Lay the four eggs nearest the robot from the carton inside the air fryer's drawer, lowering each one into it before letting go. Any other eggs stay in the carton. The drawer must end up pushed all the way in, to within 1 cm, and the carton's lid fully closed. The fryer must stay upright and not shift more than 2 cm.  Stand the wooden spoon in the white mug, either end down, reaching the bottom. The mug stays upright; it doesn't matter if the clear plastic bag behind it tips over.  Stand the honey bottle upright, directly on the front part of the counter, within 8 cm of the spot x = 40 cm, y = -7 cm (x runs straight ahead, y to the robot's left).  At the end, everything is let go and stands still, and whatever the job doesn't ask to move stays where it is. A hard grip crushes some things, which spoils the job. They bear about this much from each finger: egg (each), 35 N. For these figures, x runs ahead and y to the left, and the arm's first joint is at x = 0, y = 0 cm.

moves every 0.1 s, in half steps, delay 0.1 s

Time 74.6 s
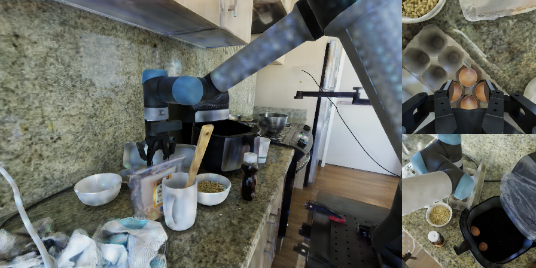C515 R465572406500600500423500436046

R500504498
hold
hold
hold
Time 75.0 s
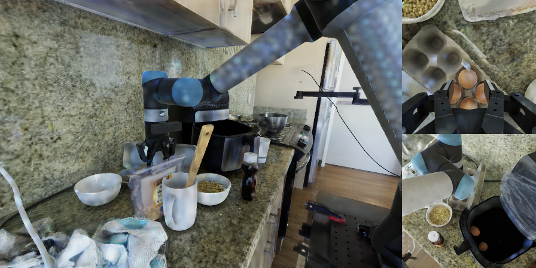C515 R465573406500600500423500437046

hold
R502512502
R501524504
R501538504
R501548504
R501548504
R501546504
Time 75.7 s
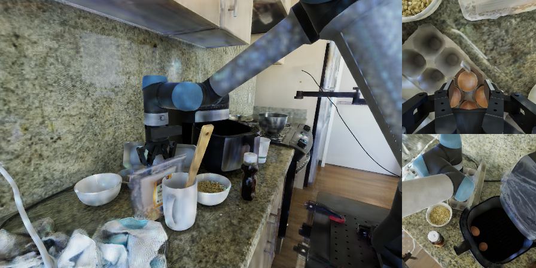C515 R465576406500600500423500437046

R501534504
R501522504
R501514504
R501508504
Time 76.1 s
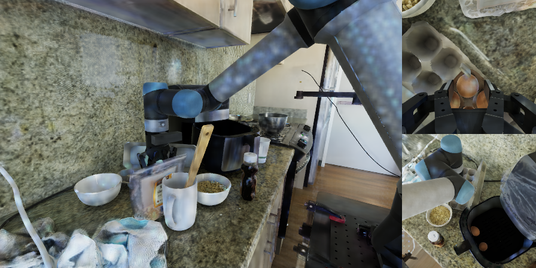C515 R465581406500600500423500437046

R501504504
hold
hold
hold
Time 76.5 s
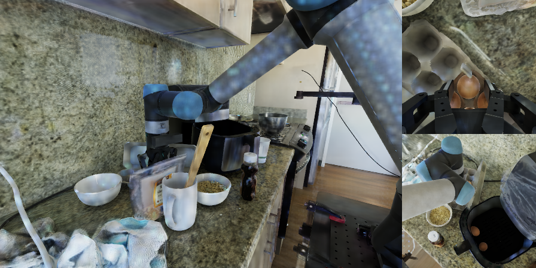C515 R465582406500600500423500437046

hold
hold
R500498500500500498487
R500496500500500498487
R500496500500500500487
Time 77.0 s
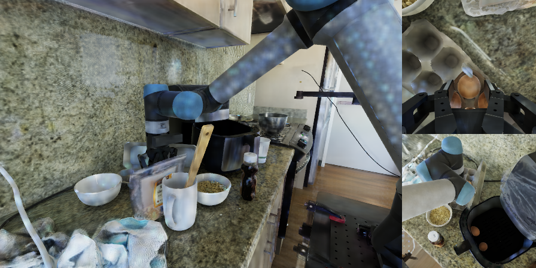C515 R465582406500600500423500437046

hold
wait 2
R498486500
R498474500
R498452500
